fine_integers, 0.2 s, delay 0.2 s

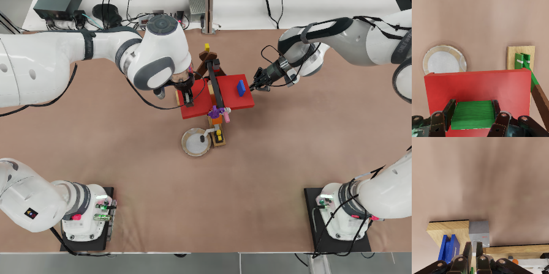R 517 -194 90, -11 64 -76, -99 -17 0, 7. L 369 87 250, 6 -10 -99, 98 18 4, 51. Camera -53 19 934, 35 1 -94, 0 -100 -1
51730,-19419,9000,-19814,16730,7240,686,36859,8692,25023,19428,23308,-531,5088

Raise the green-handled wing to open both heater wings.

51745,-19411,9017,-19815,16735,7248,708,37370,8775,23710,19338,22816,-1326,1086
